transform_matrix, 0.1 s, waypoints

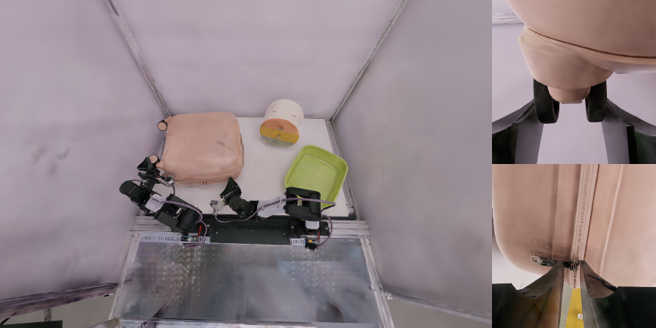R 203 109 125, 80 57 -22, 16 16 98, 12. L 258 494 205, 98 -17 -6, -6 1 -100, 48. Camera -165 19 969, 49 1 -87, 2 -100 0
right matrix: -0.586 0.156 0.795 0.203 0.810 0.155 0.566 0.109 -0.036 0.976 -0.217 0.125; gripper: 0.012
left matrix: -0.166 -0.058 0.984 0.258 -0.986 0.014 -0.166 0.494 -0.004 -0.998 -0.059 0.205; gripper: 0.048

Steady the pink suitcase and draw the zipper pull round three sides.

right matrix: -0.591 0.164 0.790 0.193 0.807 0.131 0.576 0.114 -0.009 0.978 -0.209 0.127; gripper: 0.000
left matrix: -0.229 -0.049 0.972 0.263 -0.973 0.009 -0.229 0.485 0.002 -0.999 -0.050 0.206; gripper: 0.009
